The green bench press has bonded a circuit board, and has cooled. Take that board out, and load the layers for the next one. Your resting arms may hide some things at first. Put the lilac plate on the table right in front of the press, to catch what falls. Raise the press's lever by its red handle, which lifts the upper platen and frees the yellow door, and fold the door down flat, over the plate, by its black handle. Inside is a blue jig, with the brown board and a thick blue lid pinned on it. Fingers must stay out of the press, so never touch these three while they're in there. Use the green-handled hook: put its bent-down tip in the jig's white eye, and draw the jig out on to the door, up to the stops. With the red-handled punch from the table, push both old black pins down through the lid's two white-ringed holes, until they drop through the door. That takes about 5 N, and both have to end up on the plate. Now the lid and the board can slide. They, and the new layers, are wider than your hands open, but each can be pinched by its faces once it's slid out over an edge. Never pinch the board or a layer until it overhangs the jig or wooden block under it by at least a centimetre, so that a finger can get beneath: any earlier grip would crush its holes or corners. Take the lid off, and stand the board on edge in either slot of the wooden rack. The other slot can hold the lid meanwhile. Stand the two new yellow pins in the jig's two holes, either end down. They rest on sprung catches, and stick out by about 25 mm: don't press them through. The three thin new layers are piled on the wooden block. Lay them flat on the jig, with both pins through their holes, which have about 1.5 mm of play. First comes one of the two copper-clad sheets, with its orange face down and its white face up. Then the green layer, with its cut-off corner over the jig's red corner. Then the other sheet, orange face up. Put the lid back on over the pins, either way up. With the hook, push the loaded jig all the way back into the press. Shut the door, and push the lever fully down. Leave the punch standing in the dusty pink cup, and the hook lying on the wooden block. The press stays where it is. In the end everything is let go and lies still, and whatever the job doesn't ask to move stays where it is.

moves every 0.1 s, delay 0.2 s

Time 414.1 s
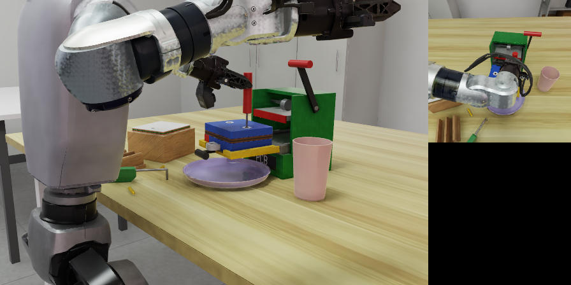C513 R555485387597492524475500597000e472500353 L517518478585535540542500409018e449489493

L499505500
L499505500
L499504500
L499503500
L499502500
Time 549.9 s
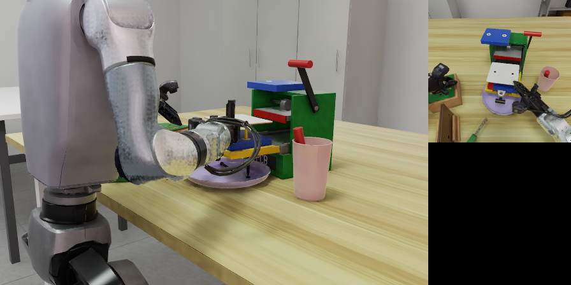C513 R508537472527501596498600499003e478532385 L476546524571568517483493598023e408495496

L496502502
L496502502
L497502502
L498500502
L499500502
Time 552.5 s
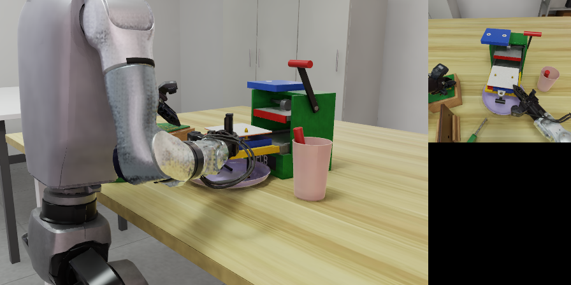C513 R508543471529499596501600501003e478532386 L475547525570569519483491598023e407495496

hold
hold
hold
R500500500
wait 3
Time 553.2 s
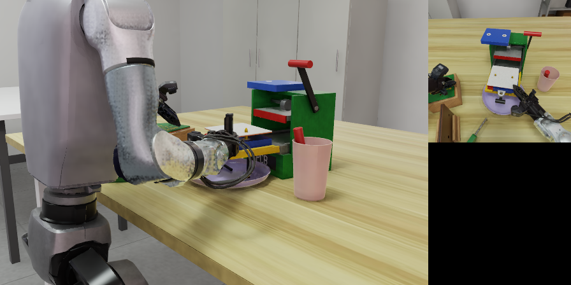C513 R508543472529499596501600501003e478532386 L475547525570569519483491598023e407495496

hold
R500499500501500500514 L499505500
R499498499501500500507 L498509501498500500500
R499499496 L498510501
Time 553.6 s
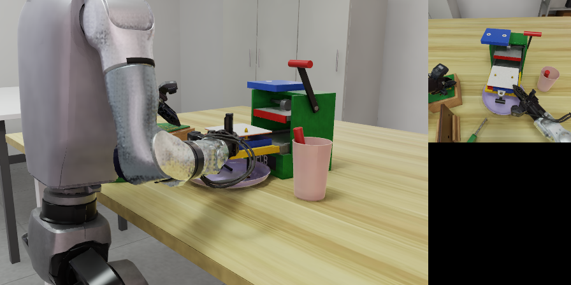C513 R508543472529499596501600501004e478532386 L475547525570569518483491598023e408495496

R498500492 L498509502
R496499488 L497506501
R496498485 L496503502
R494496478 L489503505
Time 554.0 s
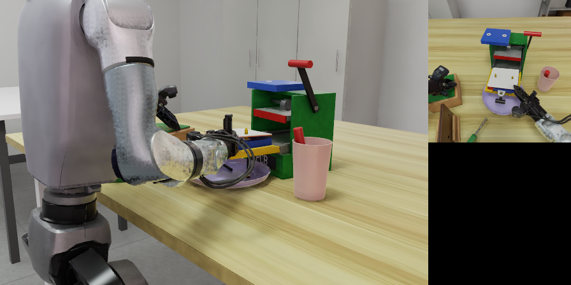C513 R507543470529500596501600500008e477532384 L475549526570569517483493598023e408497496

R493493471 L483503509
R495491480503500500500 L481503511
R499490493504500500500 L482503511
R501492500503500500500 L482503510
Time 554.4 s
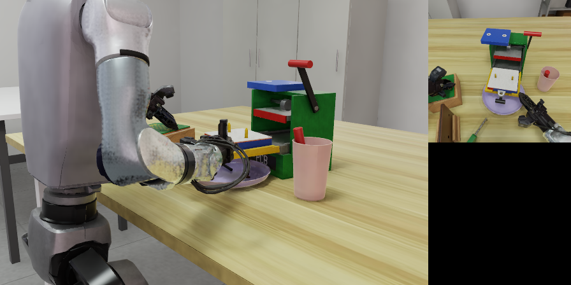C513 R505544461529502596501600498008e475530378 L473549527571568516484494598023e407497496

R501495499 L481503510
R501496499 L481503510
R501497499 L482504510
R501498499 L486503508
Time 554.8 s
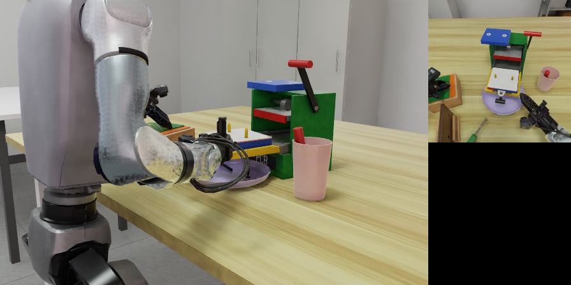C513 R504543461528500596501600499008e474529376 L469549530572568516484494599023e406496495

L490503505
L493500502500498503500
L496496500
L497496500
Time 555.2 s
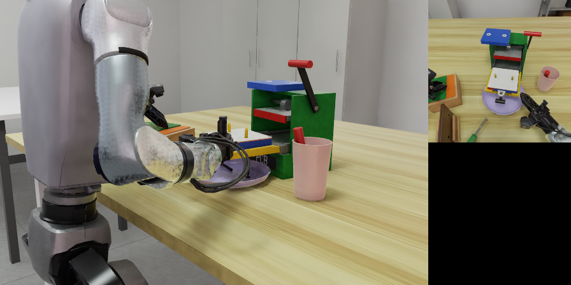C513 R505542461529499596501600500008e474529376 L466549531571568516484493598023e405496495

L500494499
L501491501
L501489501
L501489501
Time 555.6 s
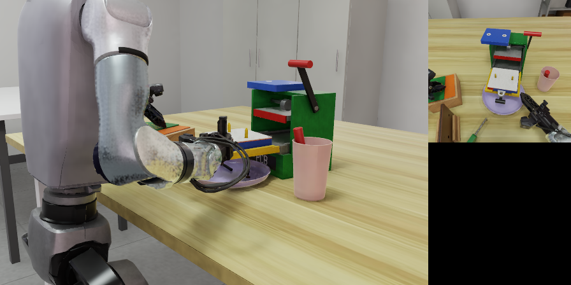C513 R505542460529499596501600500008e474529376 L465549531569571517483493598023e405494495

L500491501
L500494501
L500496501
L500496502
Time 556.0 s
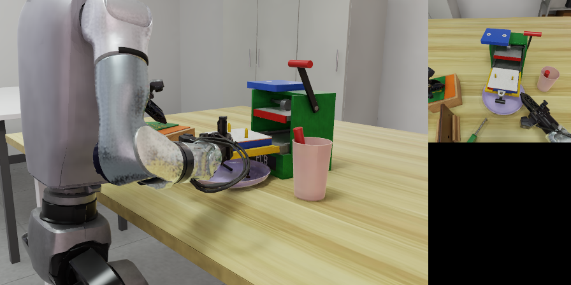C513 R505542460529499596501600500008e474529376 L465546531569571517483493598023e404493495

L500497502
L499497502
L500498502
hold
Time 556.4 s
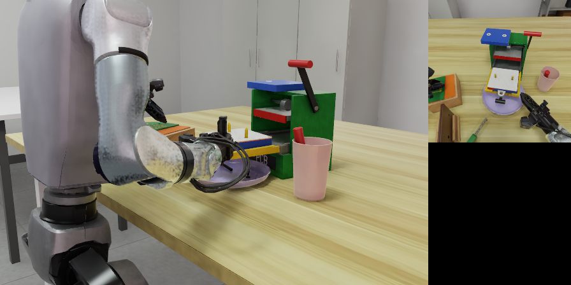C513 R505542460529499596501600500008e474529376 L465545531569570517483493598023e404492495

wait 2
L489495503508498500500
L478491506516496500500
L475487504521497499500
L481485502522498498500
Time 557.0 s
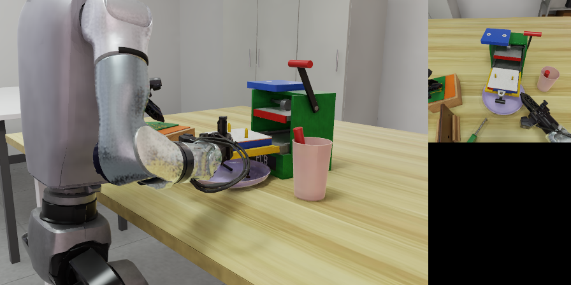C513 R505542460529499596501600500008e474529376 L462545533567570524480487597023e402491494

L484487501522499499500
L483492499522499501500
L483496497522500504500
L483497495522500505500
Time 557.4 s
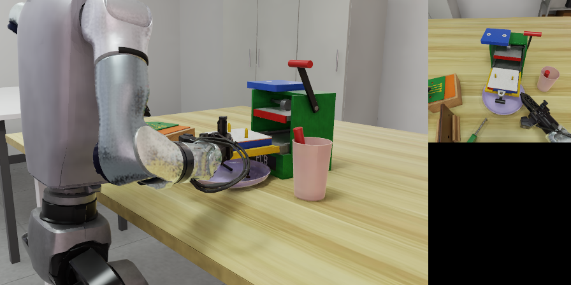C513 R505542460529499596501600500008e474529376 L453540535565561544476462589023e398483491

L483499494522501506500
L482500493521501506500
L482501494522501507500
L481501494522500507500
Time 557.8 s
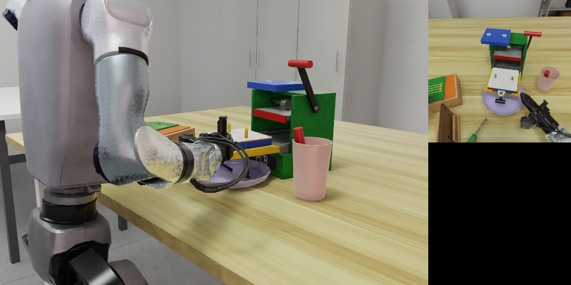C513 R505542460529499596501600500008e474529376 L447538534562550561477438575023e397480489

L481502493522500507500
L481503492521500508500
L481503492521500508500
L480503492521500508500
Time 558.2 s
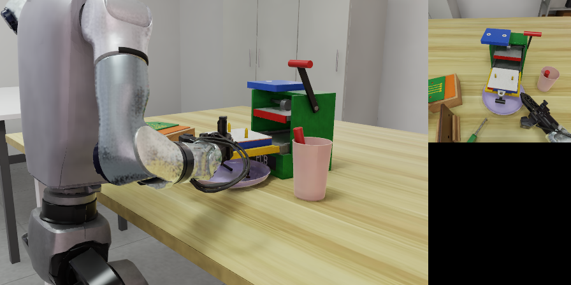C513 R505542460529499596501600500008e474529376 L442537533558535573481418554023e396481489

L480504492521500508500
L481505492521501509500
L482509491522501509500
L482512490522501510500
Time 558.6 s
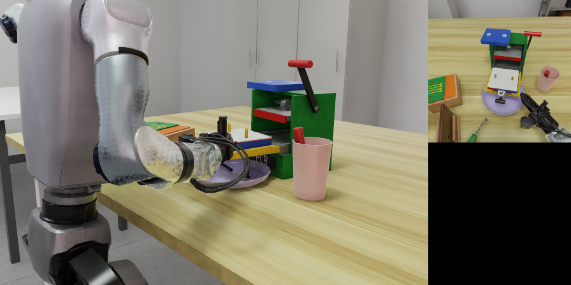C513 R505542460529499596501600501008e474529376 L437537531556518581486406531023e394486489

L489521490516502509500
L494525491511503508500
L497525491506504507500
L497521492505504507500
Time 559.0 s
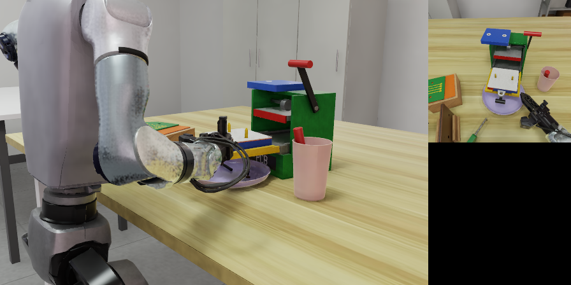C513 R505542460529499596501600501008e474529376 L433541529555503584492401508023e393496487

L498519492503503506500
L498517493502502505500
L498513493501502504500
L499510496500502503500e496508493
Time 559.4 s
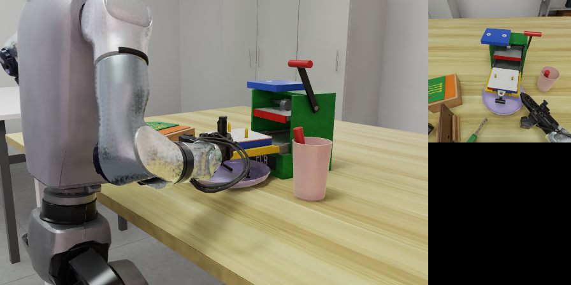C513 R505542460529499596501600501008e474529376 L433547528557500582497400502023e393503486

L502509498499502503500e497507494
L504506502
L505505503
L502507500
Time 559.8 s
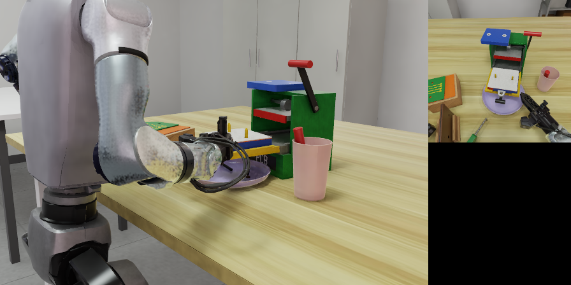C513 R505542460529499596501600501008e474529376 L434549528557500582498400501023e393506484

L500507497
L499506495
L499506495
L499505495
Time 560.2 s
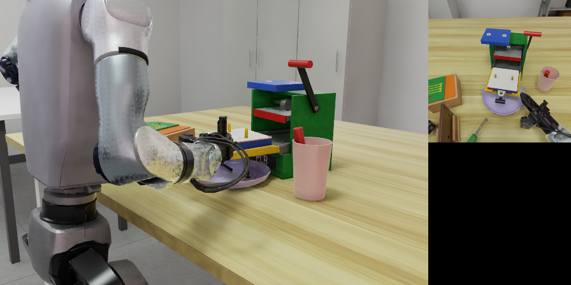C513 R505542460529499596501600501008e474529376 L435549530557500582499400500023e394507484

L499505495
L499505495
L499504497
L499503498
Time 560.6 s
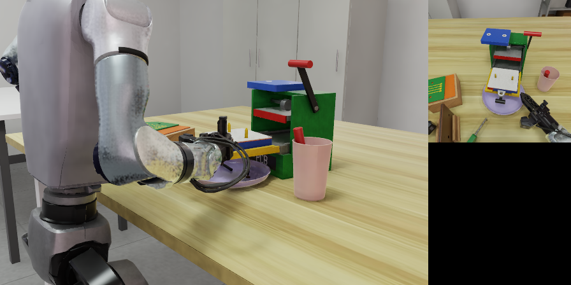C513 R505542460529499596501600501008e474529376 L435549529558500582500400500023e394507484

L500502499
hold
hold
hold
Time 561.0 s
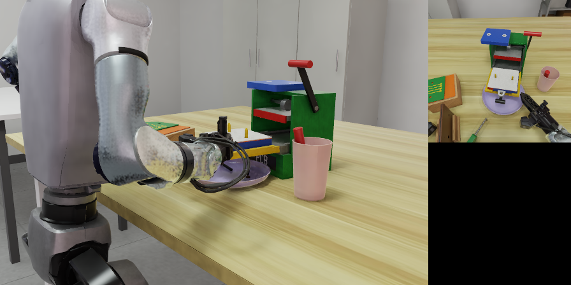C513 R505542460529499596501600501008e474529376 L435550529558501581500400501023e394507484

hold
L505499504
L508498508501499500500
L510498510501498500500
L506498507
L504498507
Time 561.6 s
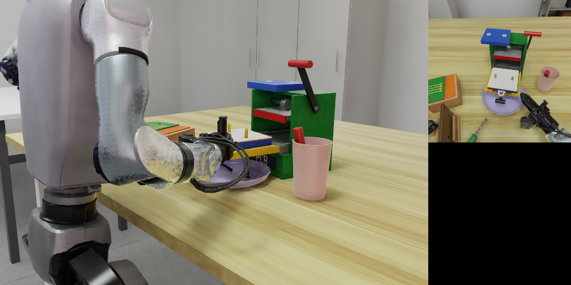C513 R505542460529499596501600501008e474529376 L437550530558501581501400501023e394508485

L504498508
L505497510
L504498509
L504498509
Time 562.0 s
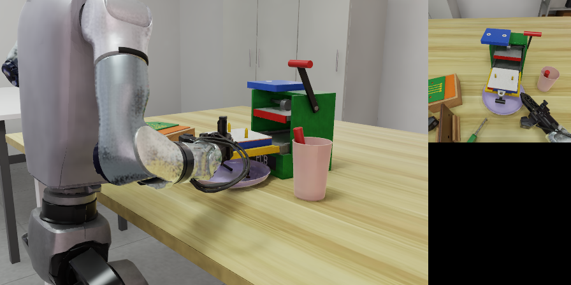C513 R505542460529499596501600501008e474529376 L439550532558502582501400501023e396508485

L504498507
L503497505500499498494
L501497503500499499494
L501497503500499499488
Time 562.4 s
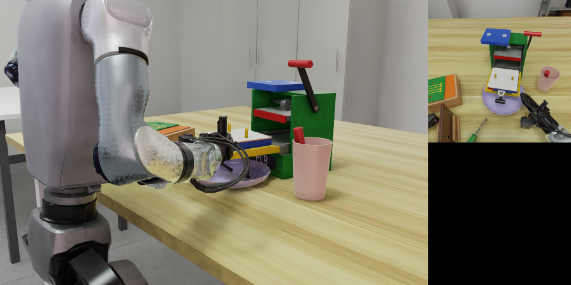C513 R505542460529499596501600501008e474529376 L440551534557502582501400501022e397509486

L500497503501499499489
L500497503501499499492
L500497503501500499495
L500499501
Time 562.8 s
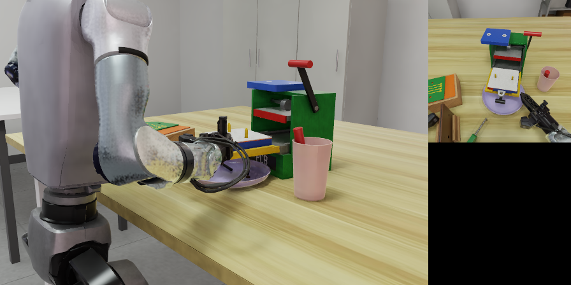C513 R505542460529499596501600501008e474529376 L440550534557502582501400501005e397509486

hold
hold
hold
L500500500500500500504
